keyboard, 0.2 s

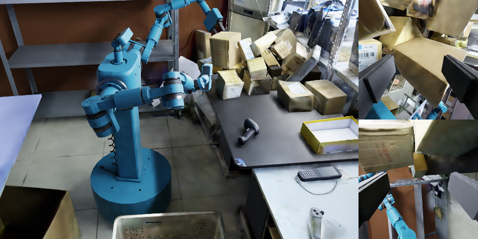R 183 839 1706, 25 28 93, -3 96 -28, 72. L 284 730 2117, 46 57 -68, 42 -82 -39, 59. Camera 992, 0 56 83, 100 0 0

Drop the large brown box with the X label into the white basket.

R> d12 r16 w47 i3 e1 L> d25 s10 k5 e2 l1 x1
